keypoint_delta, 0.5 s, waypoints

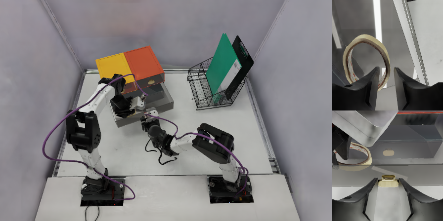R -99 838 484, -37 8 93, 93 0 37, 35. L -214 856 505, 33 94 -2, 0 -2 -100, 23. Camera 970, 0 85 53, 100 0 0

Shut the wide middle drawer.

R500500500532506511468505486 L499420493501500496501499505
